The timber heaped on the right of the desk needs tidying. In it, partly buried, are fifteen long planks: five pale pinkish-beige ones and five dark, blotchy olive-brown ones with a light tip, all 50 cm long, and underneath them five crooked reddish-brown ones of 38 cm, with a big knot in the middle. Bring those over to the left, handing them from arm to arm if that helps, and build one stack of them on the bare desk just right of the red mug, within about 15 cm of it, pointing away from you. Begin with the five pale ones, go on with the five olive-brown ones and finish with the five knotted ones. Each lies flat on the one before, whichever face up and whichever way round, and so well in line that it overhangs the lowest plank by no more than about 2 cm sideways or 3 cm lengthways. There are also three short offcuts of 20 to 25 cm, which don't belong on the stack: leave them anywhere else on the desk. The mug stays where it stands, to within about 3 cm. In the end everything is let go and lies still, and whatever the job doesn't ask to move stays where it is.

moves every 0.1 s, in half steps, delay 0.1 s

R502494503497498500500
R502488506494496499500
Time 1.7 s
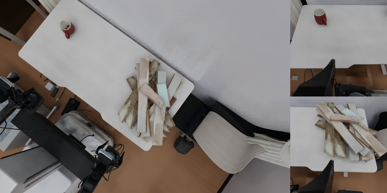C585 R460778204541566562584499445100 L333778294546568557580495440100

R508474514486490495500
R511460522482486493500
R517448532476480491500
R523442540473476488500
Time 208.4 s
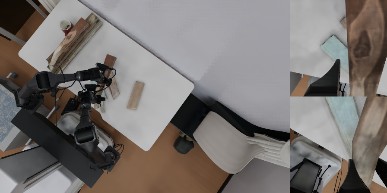C585 R420830272501600498600499499038 L429831304499600498594500465083

hold
L500500500500500500460
L500500500500500500460
L500500500500500500460
L500500500500500500460
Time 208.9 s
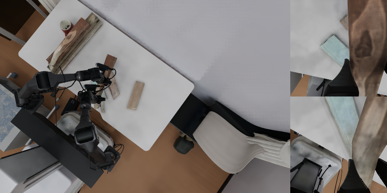C585 R420830272501600497600498498038 L429831304499600498594501465057

L500500500500500500460
L500500500500500500460
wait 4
R500500500501498502540
R500500500500498500540
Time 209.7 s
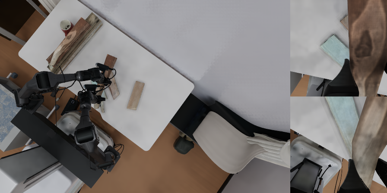C585 R420829272501600498600499498043 L429831304499600498594501465057

R500502500500498500540
R500508497500500500537
R500508497500500500521 L503496500
R500508497499500498510 L503496500
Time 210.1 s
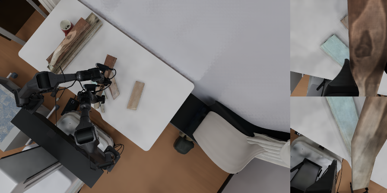C585 R420828273501600499600499499098 L429831304498600498594501465057

R502506496 L501496502
R502506496 L501496502
R502506496 L501496502
R504492495 L501496502
R505480494497502500500 L501496502
R519462478498510501500 L489492516
R530444463500518500500 L479488528500504500490
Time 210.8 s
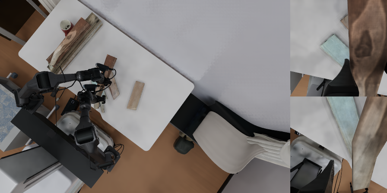C585 R420827272501600499600499499099 L429831304498600498594501465057

R552444433500532500500 L454476555503508500490
R572454413498542501500 L434466579502512499490
R586468395498550501500 L419458601503514498490
R591474391500554500500 L410454613504516499490
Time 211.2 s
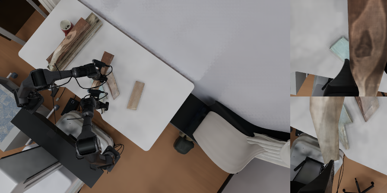C585 R430819258501600497598498480099 L420827313498600498592501461057

R579480406503550500500 L407452615504518499490
R568482421503544500500 L405452614504520499490
R546486451504530502500 L401454612503520500490
R528490471504520502500 L399456611504520502490
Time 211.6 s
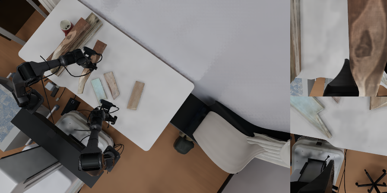C585 R441817243501600496590497458099 L406820332500600499589499453057

R514494489503512500500 L396464611502520503490
R506496498503508500500 L395472609502520503490
R504496502503504500500 L394484612502522503490
R504496502 L395488614504522502490
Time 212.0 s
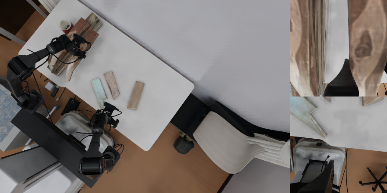C585 R443816241501600496589498454099 L390816350500600500584500445057

R502496503 L403492608504520502490
R501496502 L411500597501518502490
R501496502 L431506572498514504490
L449506548498512504490
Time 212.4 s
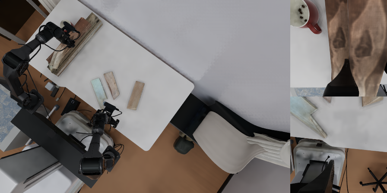C585 R443816242501600497589498454099 L376814367501600502578501438057

L471504524497506502490
L486504508
L493504500
L494504499
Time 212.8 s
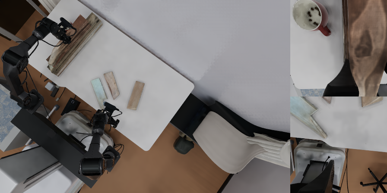C585 R443816242501600498589498453099 L373814370500600502577501436057

L496504498
L496504498
L497504500
hold
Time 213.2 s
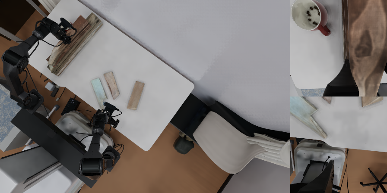C585 R443816242501600498588498453099 L373815369500600501577501436057

hold
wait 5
L500510500
L500520500
L500524500502500499490
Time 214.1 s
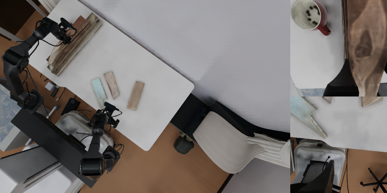C585 R443816242501600498588498453099 L372815370499600500577501436057

L499526498
L500520500
L501518502
L501518502
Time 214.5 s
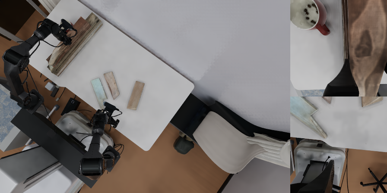C585 R443816242501600498588498453099 L372818369500600500577500436057

L501522502502498499490
L501522502
L500516500
L499514498
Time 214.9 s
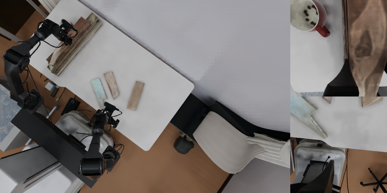C585 R443816242501600498588498453099 L372820370500600501577501436057

L498514497
L498514497
L498514497
L498512497
L499512498
L499512498
L498512497
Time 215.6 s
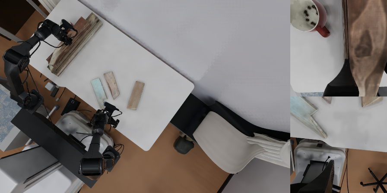C585 R443816242501600498588498453099 L372820370500600501577501436057

L499510498500500500540
L500510497500500500540
L499510498500500500537
L500500500500500500517
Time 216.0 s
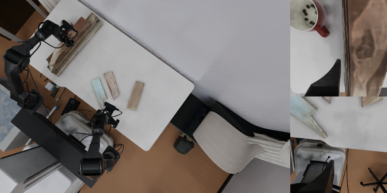C585 R443816242501600498588498453099 L372822369500600501577500436096

L501492502
L501492502
L501492502
L501492502
L501486502
L501480502
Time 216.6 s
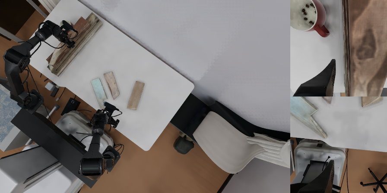C585 R443816242501600498588498453099 L372822369500600501577501436098

L498462491505500496500
L494444479506500495500
L484432452516500488500
L477430430523500480500
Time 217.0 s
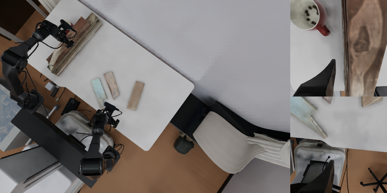C585 R443816242501600498588498453099 L371815366502600504577501436098

L471440404532500473500
L469448393540500467500
L466454385544500465500
L466454385547502462500
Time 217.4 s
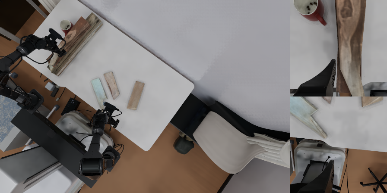C585 R443816242501600498588498453099 L364806348518596522578500438098

L471456394545502466500
L475458404542502469500
L483466430532502476500
L489476448524502482500
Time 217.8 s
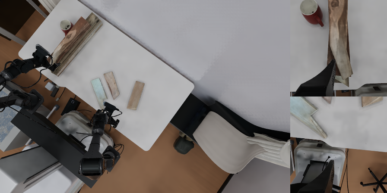C585 R443816242501600498588498453099 L358799331534584542578500438098

L496486475516502491500
L502492489509502496500
L502496499
hold
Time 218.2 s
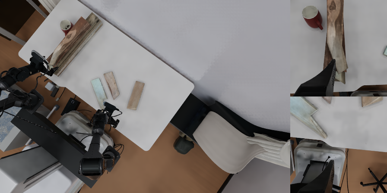C585 R443816242501600498588498453099 L358797328537580546578500438098

hold
hold
hold
hold
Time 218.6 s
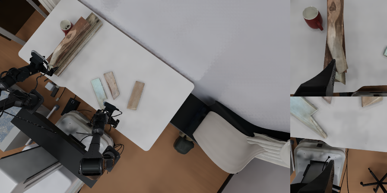C585 R443816242501600498588498453099 L358797328538580547578500438098

hold
hold
hold
hold
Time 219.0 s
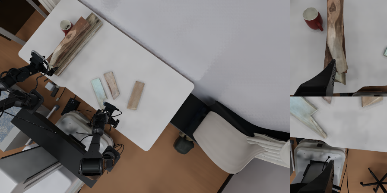C585 R443816242501600498588498453099 L358797328538580547578500437098

hold
hold
hold
hold
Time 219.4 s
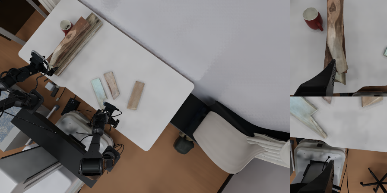C585 R443816242501600498588498453099 L358797328538580547578500437098

hold
hold
hold
hold
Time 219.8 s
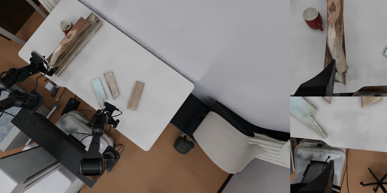C585 R443816242501600498588498453099 L358797328538580547578500437098

done
